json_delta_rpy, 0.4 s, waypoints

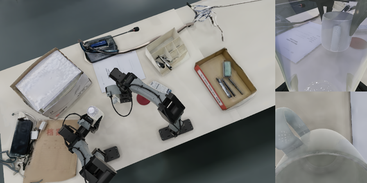R 298 -1 110, 2 24 -97, 99 -13 -1, 92. L 228 174 123, 57 -79 -22, -81 -59 2, 58. Camera 3 11 1331, 22 -8 -97, -34 -94 0

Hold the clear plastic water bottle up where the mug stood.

{"right": {"position": {"x": -11.5, "y": -25.7, "z": -0.5}, "rotation": {"roll": 0.0, "pitch": -0.2, "yaw": -24.0}, "grip": 0.71}, "left": {"position": {"x": 3.0, "y": -8.2, "z": 1.7}, "rotation": {"roll": 0.1, "pitch": 0.1, "yaw": -1.1}, "grip": 0.38}}
